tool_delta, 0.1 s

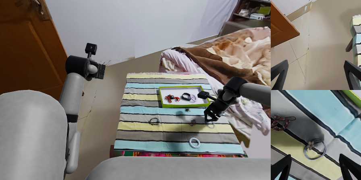R 404 602 387, -3 100 3, 77 1 63, 74. L -212 416 531, -12 65 75, 98 21 -3, 89. Base. Camera 659, 1 72 69, 100 -1 0

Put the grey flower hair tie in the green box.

R497500499499499499501 L500500500500500500500 B500500500
